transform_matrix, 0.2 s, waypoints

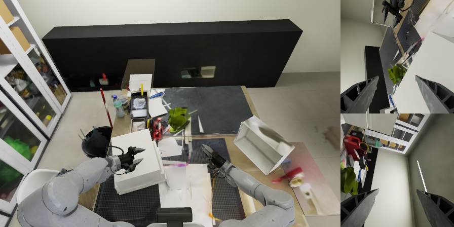R 522 -183 209, 68 69 27, -34 -3 94, 59. L 418 173 314, 57 -68 -46, -40 26 -88, 60. Camera -79 -4 1174, 68 2 -74, 0 -100 -3
right matrix: -0.652 -0.344 0.676 0.522 0.726 -0.027 0.687 -0.183 -0.218 0.939 0.267 0.209; gripper: 0.059
left matrix: -0.718 -0.396 0.573 0.418 -0.686 0.263 -0.678 0.173 0.118 -0.880 -0.460 0.314; gripper: 0.060

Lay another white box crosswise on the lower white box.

right matrix: -0.606 -0.320 0.728 0.521 0.772 -0.014 0.636 -0.213 -0.193 0.947 0.255 0.213; gripper: 0.060
left matrix: -0.716 -0.467 0.518 0.416 -0.673 0.269 -0.689 0.137 0.183 -0.842 -0.508 0.308; gripper: 0.059
